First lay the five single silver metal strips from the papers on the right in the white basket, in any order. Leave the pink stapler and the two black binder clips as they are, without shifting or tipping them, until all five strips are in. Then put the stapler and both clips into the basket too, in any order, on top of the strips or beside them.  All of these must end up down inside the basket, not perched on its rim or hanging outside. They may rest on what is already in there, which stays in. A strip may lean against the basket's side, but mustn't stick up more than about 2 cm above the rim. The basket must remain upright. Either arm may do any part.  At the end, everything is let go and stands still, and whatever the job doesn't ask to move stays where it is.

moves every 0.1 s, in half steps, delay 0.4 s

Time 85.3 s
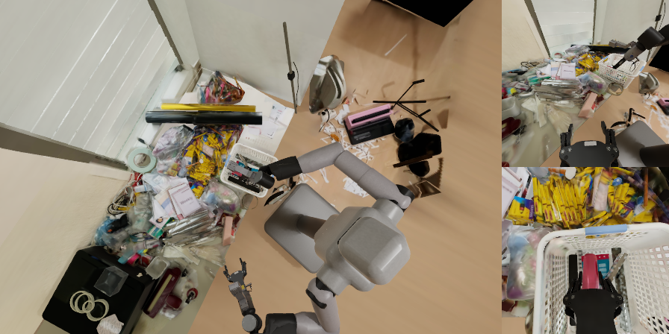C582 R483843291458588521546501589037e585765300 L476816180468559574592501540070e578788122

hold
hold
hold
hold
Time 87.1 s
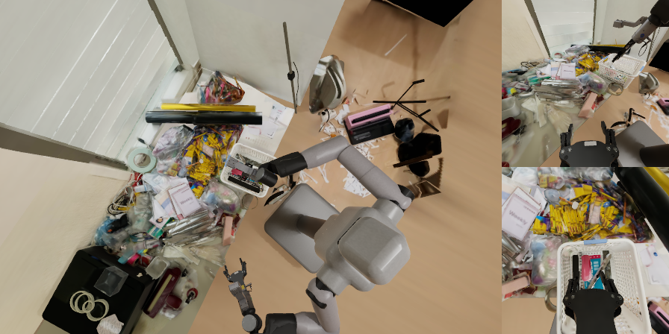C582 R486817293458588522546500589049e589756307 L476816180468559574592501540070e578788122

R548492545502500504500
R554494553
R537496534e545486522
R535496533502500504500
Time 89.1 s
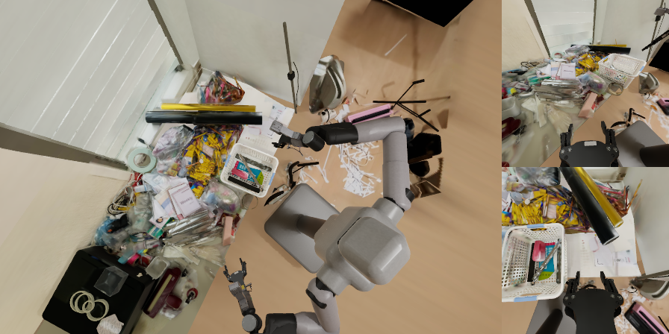C582 R529810331450583525546500589049e642749323 L476816180468559574592501540070e578788122

R515498514
R510498510
R510496510e515508495
R510496510500500503500e515508495
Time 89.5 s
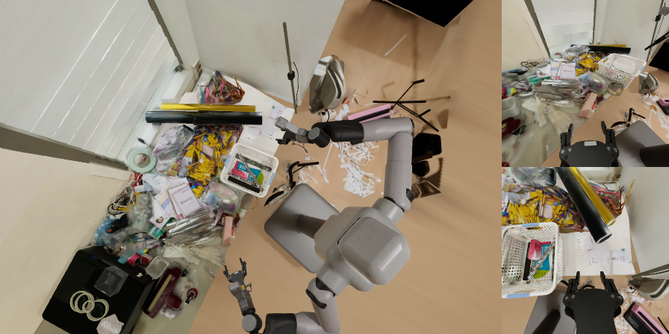C582 R534809335450583526546500589049e647749322 L476816180468559574592501540070e578788122

R509500508
R509500505
R504496504
hold
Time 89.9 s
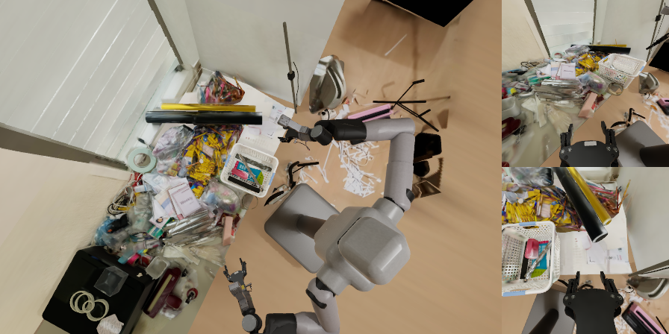C582 R536809338449582526546500589049e650749322 L476816180468559574592501540070e578788122

hold
hold
hold
hold
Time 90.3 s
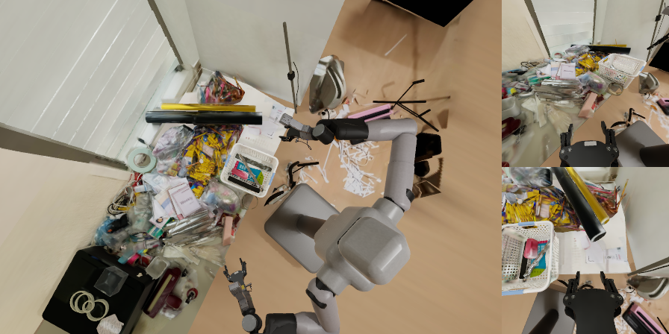C582 R538809338449582526546501589049e651749321 L476816180468559574592501540070e578788122

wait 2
L497500500e500500500
L485496502501494501500e496502502
L469494504506488503500e492506503
L458490507510486504500e486508503
L445490506511482502500e479512505
L434490504511476502500e475514507
L427490503511472502500e472514507
L425494499511470500500e469514507
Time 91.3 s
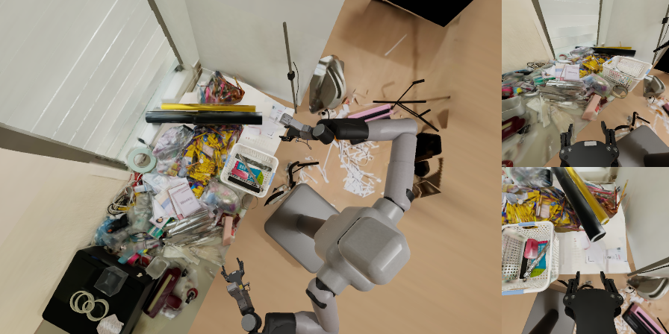C582 R538809338449582526546501589049e651749321 L470814180461555574589501546070e576789123

L421498494513468498500e465516508
L420502489511468497500e462516511
L423510486508466494500e459516511
L426514483505466491500e459514511
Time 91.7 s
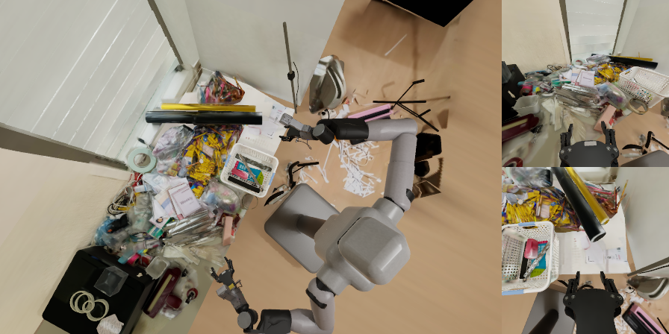C582 R538809338449582526546501589049e651749321 L457813180448550569579498561070e572791124

L434522480504466490500e458512513
L441526478501466487500e458512513
L450534478499468483500e457510514
L457534479498472485500e457508514
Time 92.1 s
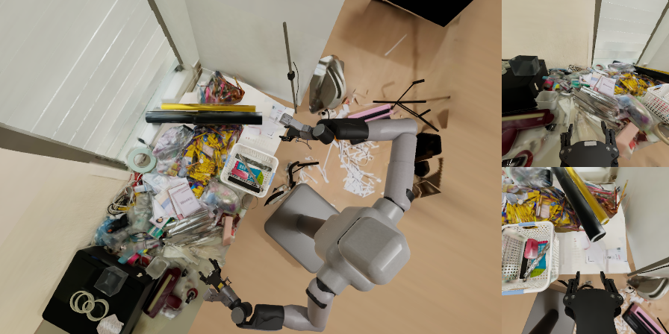C582 R538809338449582526546501589049e651749321 L441814177433548557560490579070e565794126

L464536477495474485500e459506514
L472536477491476483500e461504513
L479532478488478483500e461502513
L487528479488482483500e465502511
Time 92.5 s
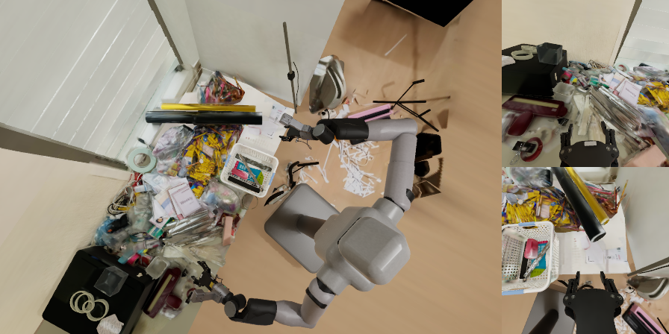C582 R538809338449582526546501589049e651749321 L429820171426555539537485592070e556796128

L489526482488484486500e468500511
L492520482490486488500e472500510
L498518485490490488500e475500509
L498512485490492490500e476498508
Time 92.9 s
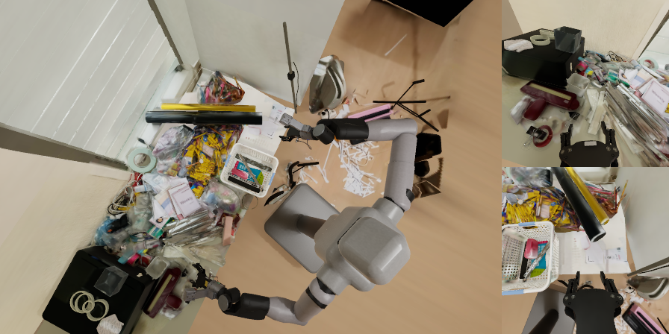C582 R538809338449582526546501589049e651749321 L424828165428566521518489598070e549797131

L497510489491494492500e480498506
L497506492491496495500e485498505
L498502496e492500503
Le497500500
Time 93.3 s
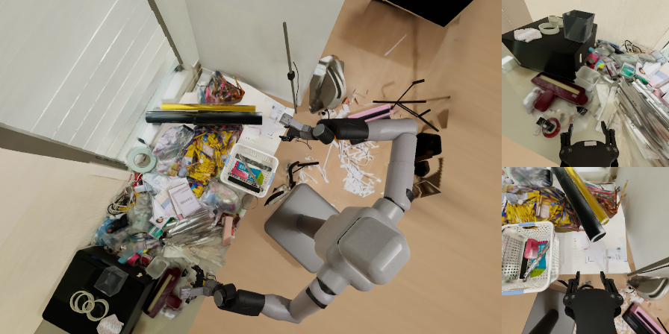C582 R538809338449582526546501589049e651749321 L424833161433574509508496600070e543797133

hold
hold
hold
hold
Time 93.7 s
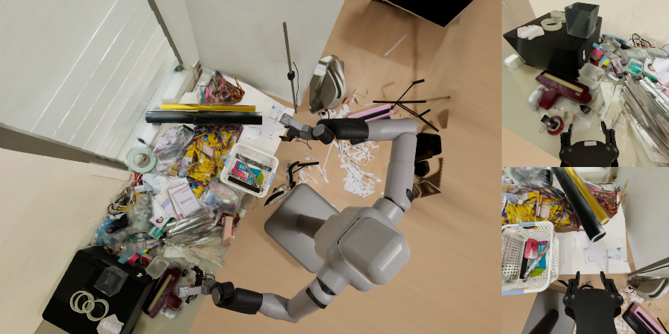C582 R538809338449582526546501589049e651749321 L423834159436576504506500600070e540798134

L493506502501484493491
L489510503501468487491
L482508519505466486494
L481508521508466486500e446510578
L479508519509466487491e444496563
L481508509504466487491
L481510515507466487494
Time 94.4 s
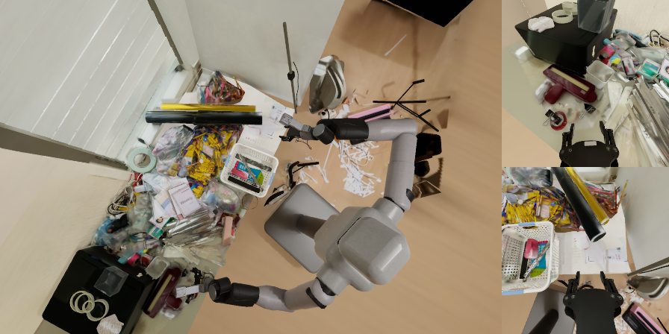C582 R538809338449582526546501589049e651749321 L422836157441581493491502600063e536801144

L482510519509466487500
L484508515509464487490
L482510513509464487491
L482510513512466487494
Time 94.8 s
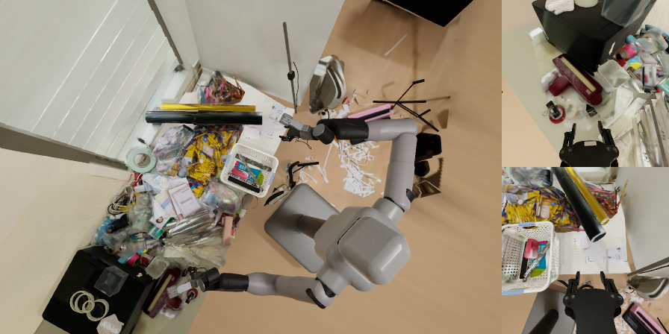C582 R538809338449582526546501589049e651749321 L419838159453586482465501594054e526801160

L484512523517466488500
L482510519515464490492
L484512518515464490492
L486516512512472490495
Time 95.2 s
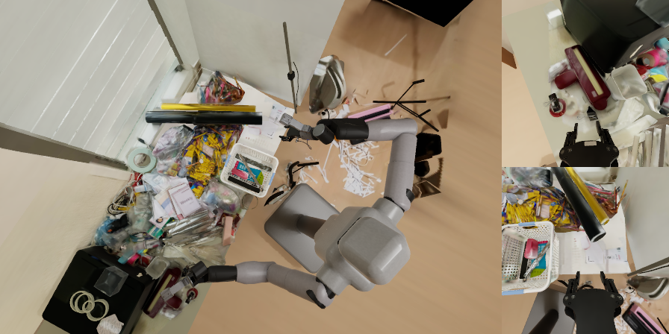C582 R538809338449582526546501589049e651749321 L416841160469592475440502580044e514794176

L487520505510478493500
L492524500506488497500e476468502
L494526497e487480505
L497530509504498498500
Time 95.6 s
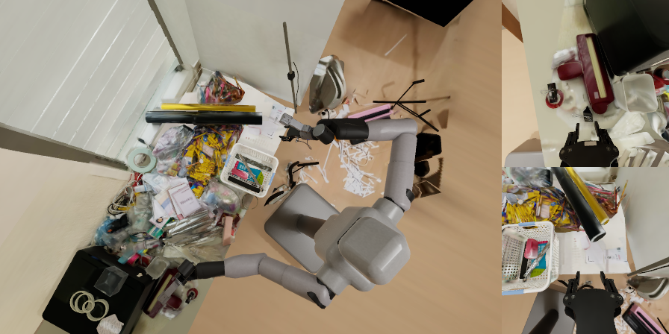C582 R538809338449582526546501589049e651749321 L413844162482596478422500563037e504784183

L500520503
L500506497500500500464
L499500499500500500464
L499500499500500500476
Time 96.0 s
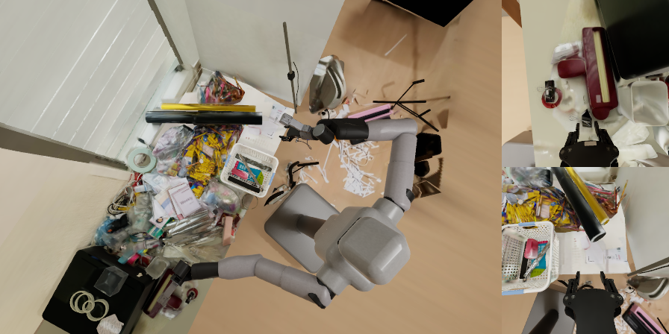C582 R538809338449582526546501589049e651749321 L412850162485597479419500558037e500779183

L497500500500500500476
L499500501500500500476
L500476503
L503452506
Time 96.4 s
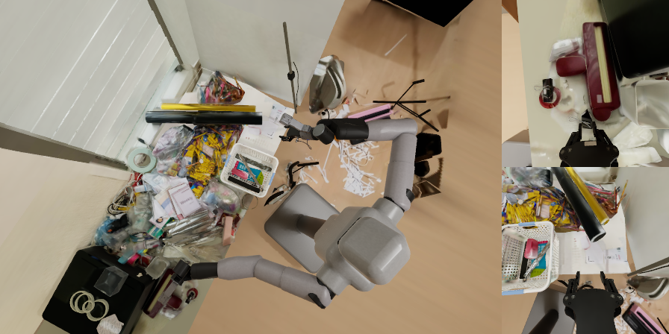C582 R538809338449582526546501589049e651749321 L412850162485597479419500558025e500779183

L500446511497512506490
L502454515493522507490e529520551
L509464514489528509490e539528552
L508466524495532512490
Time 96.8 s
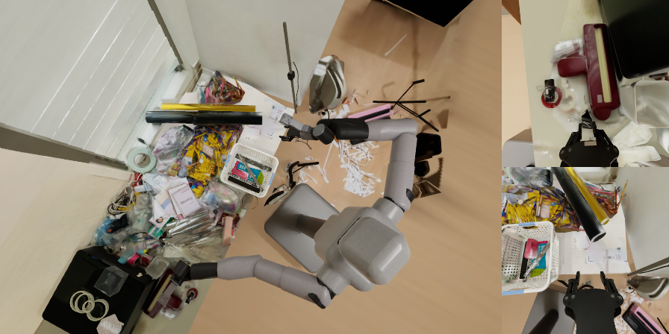C582 R538809338449582526546501589049e651749321 L412846161486597478419501558025e501779185

L510468515491534513490
L510466512489534515490
L510468515491534513490e545542498
L510466512491534513490e542552446
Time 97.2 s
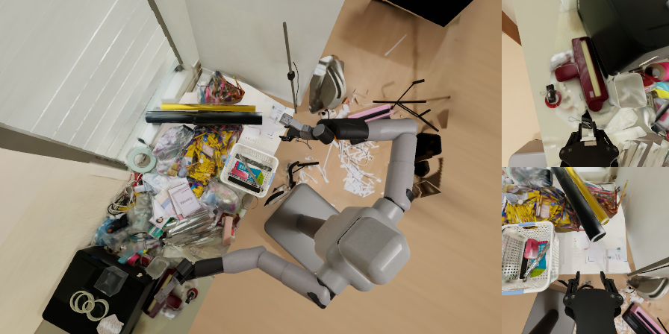C582 R538809338449582526546501589049e651749321 L413838164477595477430500571025e506783191

L510466512491534513490
L513466498486534515490
L511466500488534516490
L511466502489534515490
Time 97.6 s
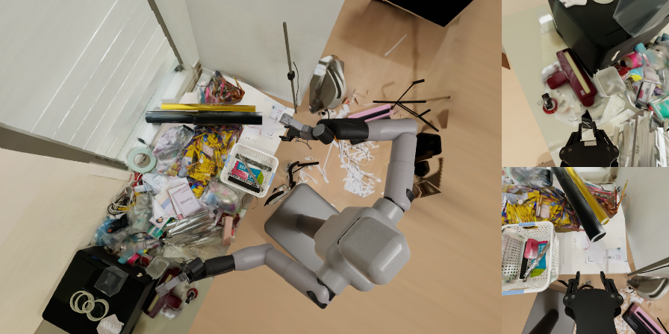C582 R538809338449582526546501589049e651749321 L414830170460590483453496588025e515793188

L510464504489534515490
L512464505492534514490e523492385
L512466508496536516490e523480382
L510466504495536517490
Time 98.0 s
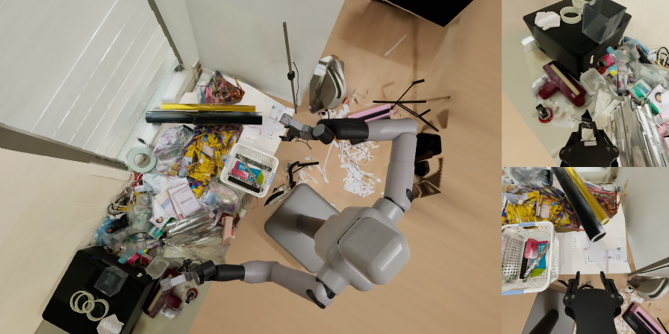C582 R538809338449582526546501589049e651749321 L416824172448585488474497596025e521800170

L510482498495520509490
L505496491496504502490
Le500494489
Le498494490
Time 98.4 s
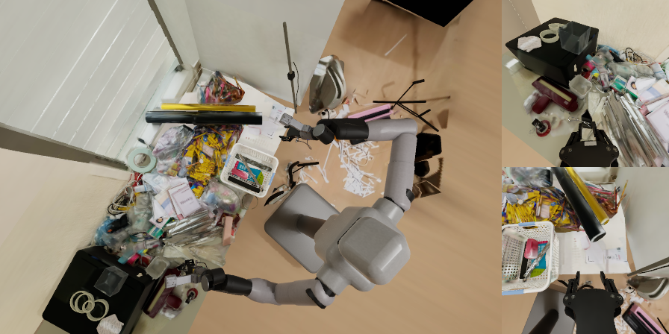C582 R538809338449582526546501589049e651749321 L418816176436577504504498600025e525798148

hold
hold
hold
L502500513e500500503
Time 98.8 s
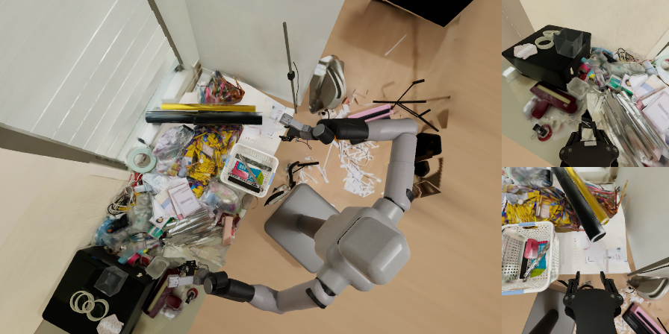C582 R538809338449582526546501589049e651749321 L418815175436577504505499600025e527796142

L506504544503506500490e496502510
L513506591508516500490e491504519
L523508634511524497490e486506530
L537506671514532494490e479504538
L555502699515536495490e475504545
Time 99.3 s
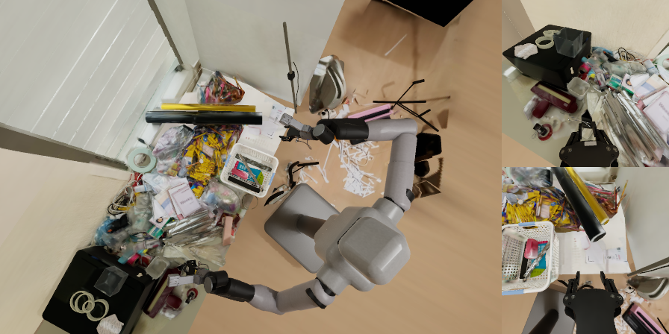C582 R538809338449582526546501589049e651749321 L419816178436577505507499600025e526796143

L576496715515540495490e475502550
L600490724517544494490e472500556
L617482721515546495490e470496559
L639480711513548495490e468492561
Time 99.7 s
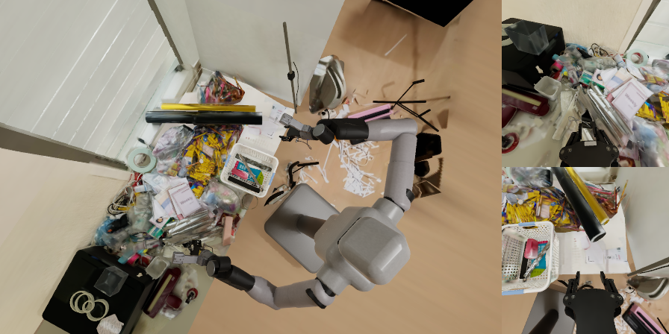C582 R538809338449582526546501589049e651749321 L425818205441578521523491597025e523797148

L654478695510548495490e468488561
L662478670507548496490e470484562
L665482643504546496490e471482558
L658486614501542499490e474480555
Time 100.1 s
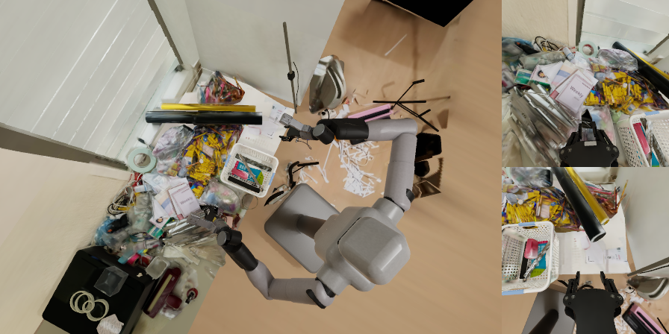C582 R538809338449582526546501589049e651749321 L450816254458576549554478581025e517796160

L646492589499538499490e476478549
L630498566497532500490e480480542
L604500544496526502490e484482535
L577500528497520500490e488486524
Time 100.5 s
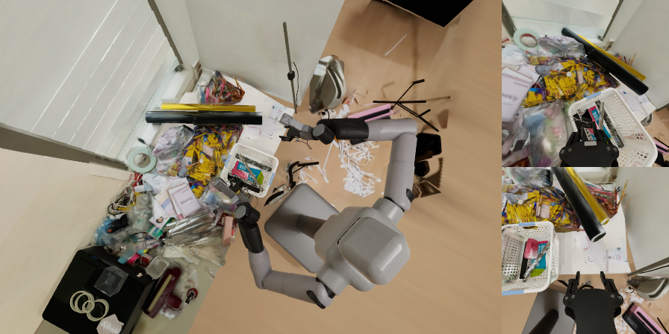C582 R538809338449582526546501589049e651749321 L484814284479576561576473560025e512793171

L542498517499510501490e492492514
L517496508e497496506
L506496503
L501496501
